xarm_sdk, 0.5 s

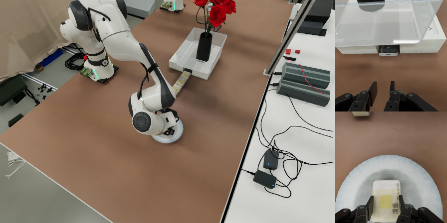R 592 -729 36, -2 50 -86, 100 2 -1, 46. L 491 142 73, 1 -65 -76, -100 -2 1, 27. Camera 855 -1141 872, -30 50 -81, 87 49 -2
right.set_servo_cartesian([592.2, -728.9, 35.7, -179.2, -30.1, 90.8])
right.set_gripper_position(444)
left.set_servo_cartesian([490.8, 142.1, 73.0, 179.4, -40.2, -88.4])
left.set_gripper_position(264)

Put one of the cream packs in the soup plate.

right.set_servo_cartesian([596.5, -730.7, 34.9, -179.6, -30.1, 91.1])
right.set_gripper_position(451)
left.set_servo_cartesian([490.8, 141.8, 73.0, 179.3, -40.2, -88.4])
left.set_gripper_position(272)
